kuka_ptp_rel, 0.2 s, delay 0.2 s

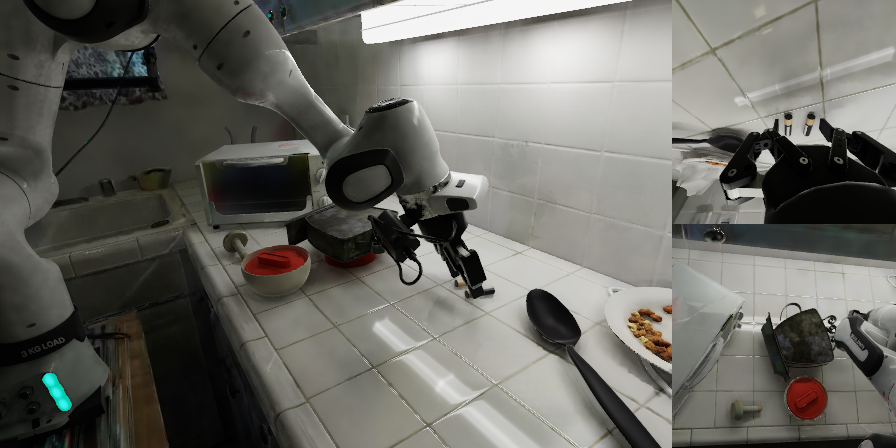R joints -20 28 -4 -113 8 165 -8, 649 -289 17, 34 -14 -93, 36 93 0, 73. Camera 170 -694 381, 45 81 -37, 86 -51 -8

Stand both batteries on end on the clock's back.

PTP_REL {A1 -0.02, A2 0.09, A3 0.04, A4 -0.08, A5 0.06, A6 0.41, A7 -0.08}
GRIP(17.7)
